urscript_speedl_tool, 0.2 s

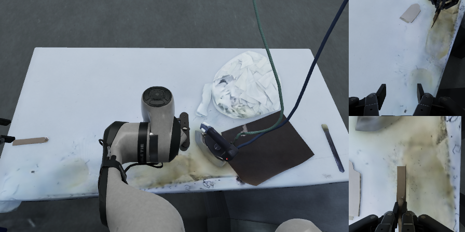R -1 784 275, 3 100 -1, 1 -1 -100, 9. L -414 575 238, 42 88 22, 47 -1 -88, 55. Camera 877, 6 89 46, 100 -7 0

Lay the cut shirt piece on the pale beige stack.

speedl(in_tool([-0.003, -0.164, 0.050, 0.02, -0.07, 0.00]), a=5) # right
rq_move(255) # right
speedl(in_tool([0.000, 0.000, 0.000, 0.00, 0.00, 0.00]), a=5) # left
rq_move(100) # left
